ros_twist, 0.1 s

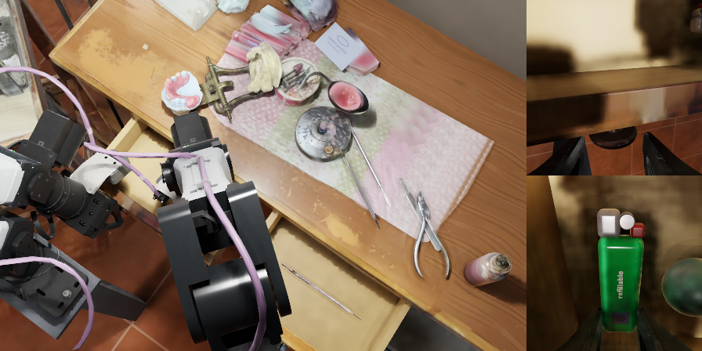R 207 54 -69, -14 -2 -99, 99 -3 -13, 22. L 124 198 -50, 16 -30 -94, -1 -95 31, 39. Camera 92 -133 887, 24 16 -96, 56 -83 0

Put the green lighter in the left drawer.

right_twist: {linear: {x: 0.000, y: 0.000, z: 0.000}, angular: {x: 0.00, y: 0.00, z: 0.00}}
right_gripper: {position: 0.000}
left_twist: {linear: {x: 0.000, y: 0.000, z: 0.000}, angular: {x: 0.00, y: 0.00, z: 0.00}}
left_gripper: {position: 0.038}
